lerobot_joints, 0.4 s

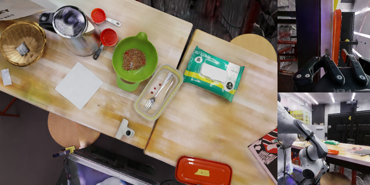R joints 15 -41 -120 -149 50 114 -63, 205 -327 4, 99 17 -1, 1 0 100, 39. Camera 456 36 991, 4 1 -100, 34 -94 0
{"j1.pos": 15.3, "j2.pos": -41.3, "j3.pos": -119.9, "j4.pos": -149.1, "j5.pos": 49.9, "j6.pos": 113.9, "j7.pos": -63.3, "grip.pos": 44}

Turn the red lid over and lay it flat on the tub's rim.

{"j1.pos": 14.6, "j2.pos": -41.6, "j3.pos": -118.6, "j4.pos": -150.4, "j5.pos": 52.3, "j6.pos": 115.4, "j7.pos": -64.8, "grip.pos": 0}
